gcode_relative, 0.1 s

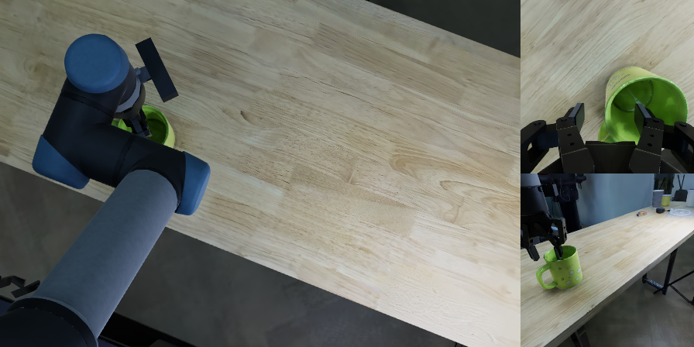R 528 133 95, 0 0 -100, -68 -74 0, 55. Camera 366 -151 1294, 12 4 -99, 36 -93 0

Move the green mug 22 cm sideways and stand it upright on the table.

G91 G1 X0.3 Y0.1 Z18.8 A0.0 B0.3 C0.0 S79.7
